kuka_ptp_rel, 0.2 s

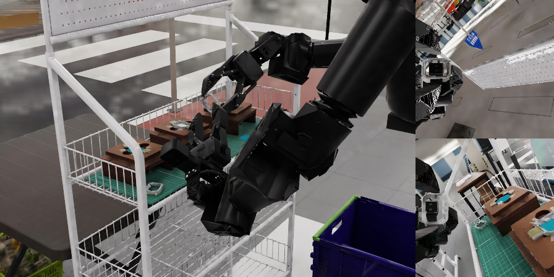R joints -34 -21 32 -60 -162 49 -54, 511 11 204, 12 90 -41, -58 -27 -77, 50. L joints -23 28 -66 -60 101 -28 -64, 496 51 198, 53 -71 46, -76 -16 62, 46. Camera -200 1057 624, 53 -76 -38, -82 -57 0

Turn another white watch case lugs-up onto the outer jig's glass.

R: PTP_REL {A1 0.00, A2 0.00, A3 -0.03, A4 0.00, A5 -0.09, A6 0.00, A7 -0.01}
R: GRIP(35.6)
L: PTP_REL {A1 -0.23, A2 -0.67, A3 -0.14, A4 0.52, A5 -0.19, A6 -0.13, A7 0.23}
L: GRIP(46.9)
